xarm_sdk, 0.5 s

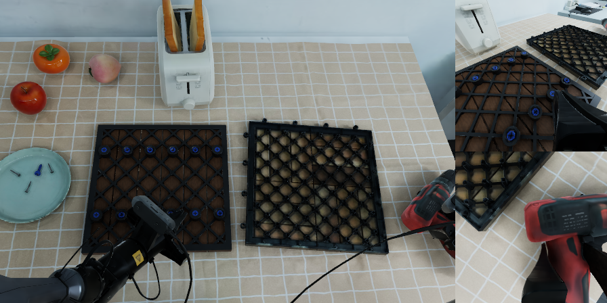R 231 -537 47, 30 21 -93, 57 -82 -1, 50. L 264 38 84, 64 -61 -47, -70 -72 -1, 1. Camera -3 13 863, 47 -9 -88, -7 -100 7
right.set_servo_cartesian([231.1, -536.5, 47.4, -179.6, -21.7, 34.4])
right.set_gripper_position(426)
left.set_servo_cartesian([264.4, 38.2, 84.4, -178.2, -62.1, -45.7])
left.set_gripper_position(13)

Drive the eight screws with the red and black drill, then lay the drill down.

right.set_servo_cartesian([230.3, -537.4, 34.8, -179.9, -21.4, 35.1])
right.set_gripper_position(64)
left.set_servo_cartesian([264.4, 38.2, 84.3, -178.1, -62.1, -45.7])
left.set_gripper_position(6)
